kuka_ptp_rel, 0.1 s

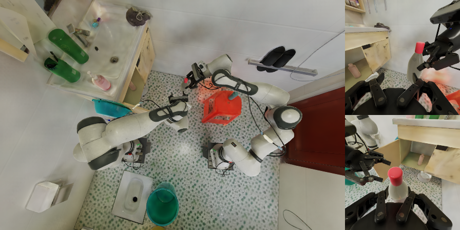R joints 131 -65 -92 -111 -22 130 -67, 528 -49 721, -20 73 -66, 96 26 0, 59. L joints -83 5 23 -131 87 122 -132, 457 11 719, 92 14 -37, 15 -99 0, 89. Camera 72 -1 1550, 23 5 -97, 7 -100 -3

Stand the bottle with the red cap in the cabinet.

R: PTP_REL {A1 1.24, A2 0.01, A3 -0.15, A4 1.00, A5 -0.08, A6 -0.17, A7 0.28}
R: GRIP(18.5)
